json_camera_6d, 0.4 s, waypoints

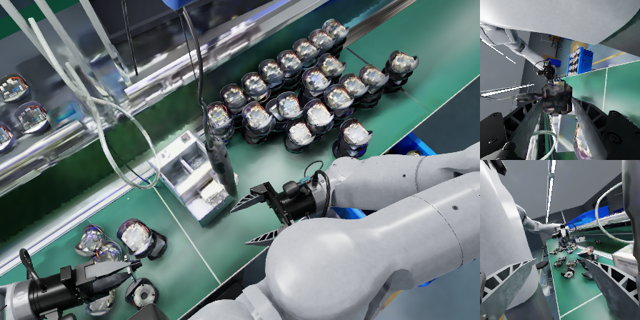R 6 133 625, -92 32 -20, -38 -67 64, 78. L -222 209 602, 92 -27 29, -6 63 78, 45. Camera 841, -1 -40 -92
{"right": {"position": [0.006, 0.133, 0.625], "rotation": [-0.070, -0.671, -0.738, -0.375, -0.668, 0.643], "gripper": 0.078}, "left": {"position": [-0.222, 0.209, 0.602], "rotation": [0.387, 0.734, -0.559, -0.064, 0.626, 0.777], "gripper": 0.045}}

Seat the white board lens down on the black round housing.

{"right": {"position": [0.066, 0.104, 0.659], "rotation": [-0.255, -0.349, -0.902, -0.392, -0.815, 0.427], "gripper": 0.079}, "left": {"position": [-0.271, 0.243, 0.631], "rotation": [0.461, 0.617, -0.638, -0.500, 0.774, 0.388], "gripper": 0.035}}
